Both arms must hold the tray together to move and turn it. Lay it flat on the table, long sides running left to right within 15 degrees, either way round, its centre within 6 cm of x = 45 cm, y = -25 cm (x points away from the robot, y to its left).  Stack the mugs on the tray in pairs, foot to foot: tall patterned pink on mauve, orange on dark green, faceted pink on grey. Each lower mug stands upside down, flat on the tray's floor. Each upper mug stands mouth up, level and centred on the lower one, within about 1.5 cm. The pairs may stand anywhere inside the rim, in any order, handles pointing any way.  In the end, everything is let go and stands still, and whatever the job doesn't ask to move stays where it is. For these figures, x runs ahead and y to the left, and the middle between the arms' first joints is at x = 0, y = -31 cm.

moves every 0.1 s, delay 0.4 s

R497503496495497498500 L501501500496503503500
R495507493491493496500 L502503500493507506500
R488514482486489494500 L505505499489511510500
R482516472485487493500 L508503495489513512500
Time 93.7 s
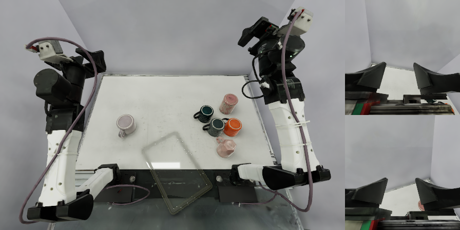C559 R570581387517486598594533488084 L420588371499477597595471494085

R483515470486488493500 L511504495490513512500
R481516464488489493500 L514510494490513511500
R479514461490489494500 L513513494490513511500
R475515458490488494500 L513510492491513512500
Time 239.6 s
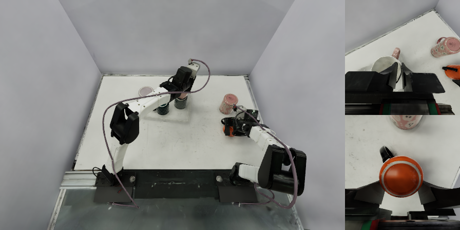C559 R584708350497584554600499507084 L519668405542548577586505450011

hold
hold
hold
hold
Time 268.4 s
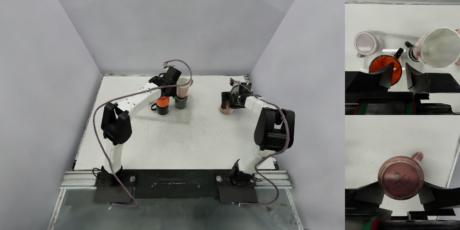C559 R583701390496580560600500506083 L487677397500572570600501499035

hold
hold
hold
R500498499 L501495499
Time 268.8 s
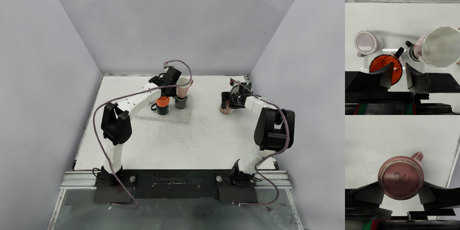C559 R583701390496580560600500506083 L487677397499573569600502499035

R500496499 L501492497
R500494499 L500485493
R500491499 L501478491
R500488499 L502472489
R500487499 L502471490
R500485499 L504473492502500498500
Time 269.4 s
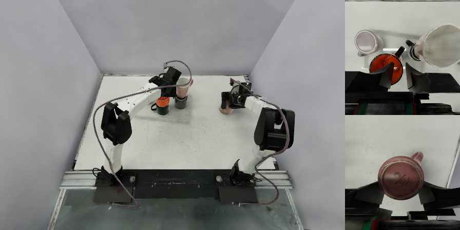C559 R583701390496580560600500506083 L486677396499573568600503499035

R500484499 L505478492
R500483499 L506481493
R500482499 L506484493
R500481499 L506483494
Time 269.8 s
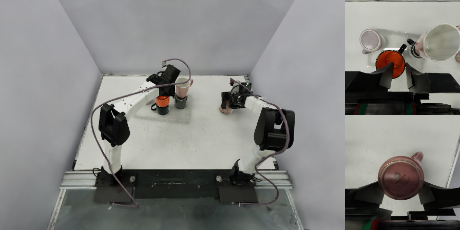C559 R583701390496580560600500506083 L485671393498574568600502500035

R500480499 L506482494503499498500
R500479500 L507481495503499498500
R500480500 L507484496503499498500
R500480501 L506487498503500498500
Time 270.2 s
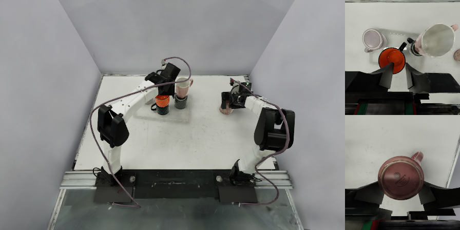C559 R583701389496580559600500506083 L485669392498574567600503499035

R500480501 L506490499
R500480502 L505491500
R501481503 L505492500
R501481507504500500490 L505494500
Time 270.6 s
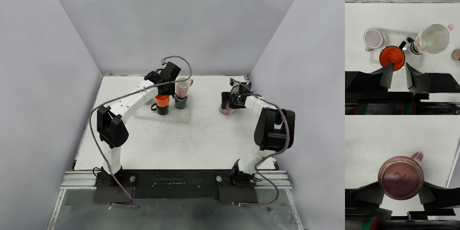C559 R583701389496581559600500506083 L485666390499574567600502500035

R501482511506500499490 L505494500
R502484513507500499490 L505494500
R502487513507500499490 L503494501
R501492510506500500490 L501495502
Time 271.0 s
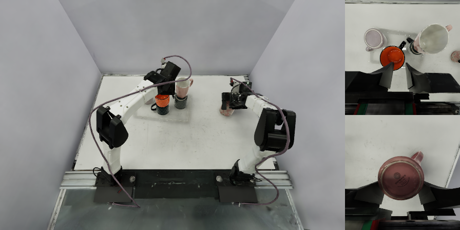C559 R583700386496584554600501506083 L485666390499573568600502500035

R501497508504500500490 L500497502
R501498507503500500490
R500499505
R500500503
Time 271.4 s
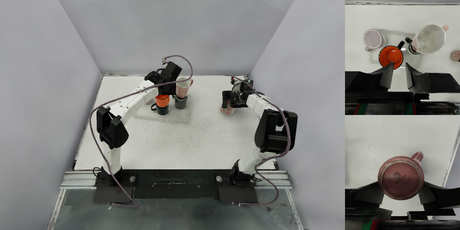C559 R583697387496582557600500506083 L486664390500573569600501499035

L500502500
L500502500
R500502500 L499502500
R500502499 L500502500
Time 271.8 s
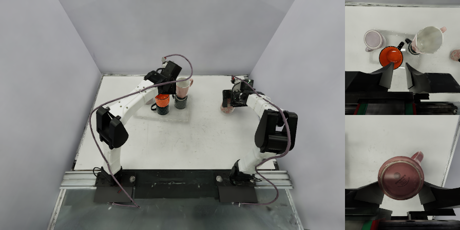C559 R584696389496580559600500506083 L487663390500572569600501500035

R500502499 L499502500
R500502499 L500502500
R500502499 L499502500
R499502499 L500502500
R500502499 L499502500
R500496499 L500494500498499495500
R500490499 L500486499497499489500
R500479499 L500475497496499482500
R500470498 L499466495495499476500
R498466494499500504490 L498457491494500472500
R496465491500501509490 L500452487494501470500
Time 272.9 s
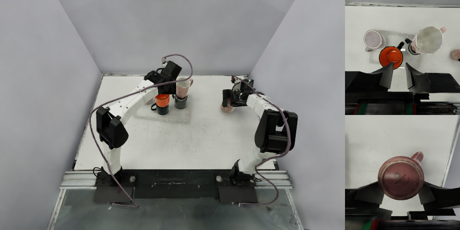C559 R584695390496580560600500506083 L487663390501572569600499500035

R491465486500502516490 L503451483493502469500
R487465483501502522490 L505453481492503469500
R482466482501503526490 L506453480491504470506
R475466481502503528490 L506453479490505470506
